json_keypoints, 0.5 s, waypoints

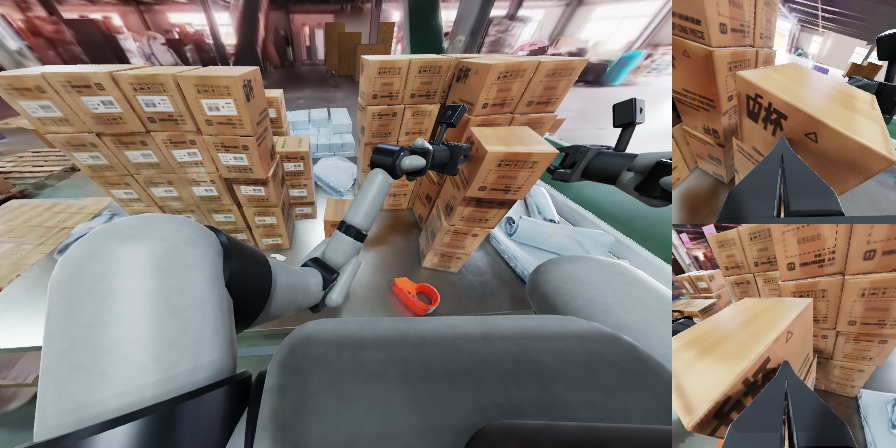R 480 -414 452, 91 34 -23, 32 -94 -13, 0. L 519 -275 434, 31 -94 -14, -91 -34 24, 0. Base. Camera 62 62 653, 71 0 -70, -1 -100 -1
{"right": {"points": [370.8, -455.1, 479.1, 477.0, -404.8, 453.0, 483.4, -423.6, 450.3]}, "left": {"points": [482.1, -162.1, 450.8, 510.1, -278.3, 436.0, 528.3, -271.5, 431.2]}, "base": [0.0, 0.0, 0.000]}

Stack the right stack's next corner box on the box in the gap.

{"right": {"points": [372.4, -448.7, 502.3, 477.0, -394.5, 477.3, 484.2, -413.6, 474.5]}, "left": {"points": [478.7, -166.1, 482.0, 505.2, -282.8, 468.8, 523.7, -276.3, 464.1]}}
